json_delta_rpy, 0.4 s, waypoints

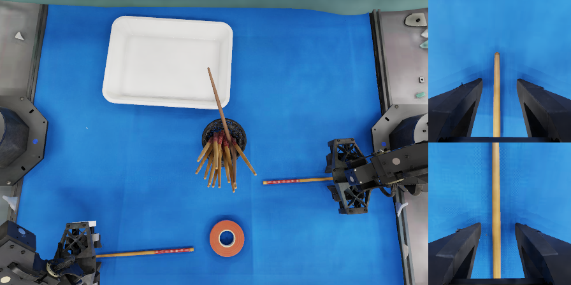R -73 -276 13, -1 1 -100, -100 -9 1, 28. L -246 241 13, -1 0 -100, 100 9 -1, 28. Camera -133 2 665, 21 -1 -98, 2 -100 2

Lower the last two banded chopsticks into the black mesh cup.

{"right": {"position": {"x": 2.4, "y": -2.9, "z": -1.3}, "rotation": {"roll": -0.7, "pitch": -0.2, "yaw": -0.4}, "grip": 0.44}, "left": {"position": {"x": -0.8, "y": 2.0, "z": 1.0}, "rotation": {"roll": 0.2, "pitch": -0.2, "yaw": -0.2}, "grip": 0.45}}
